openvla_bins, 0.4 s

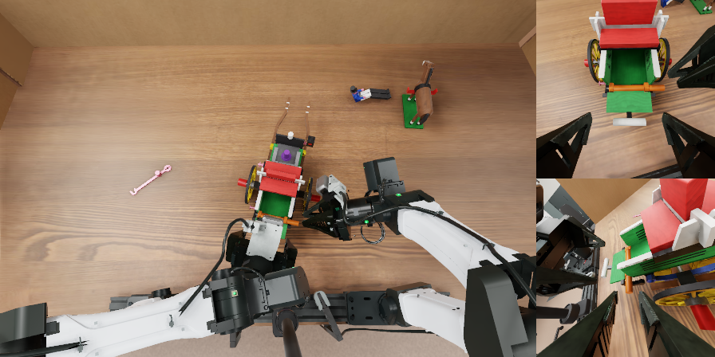R 91 91 691, -90 19 40, 20 -63 75, 30. L -6 131 665, 16 -40 90, 97 22 -7, 92. Camera 791, 0 -32 -95

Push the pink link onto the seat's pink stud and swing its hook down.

128 128 128 128 128 128 86 128 128 128 128 128 128 255
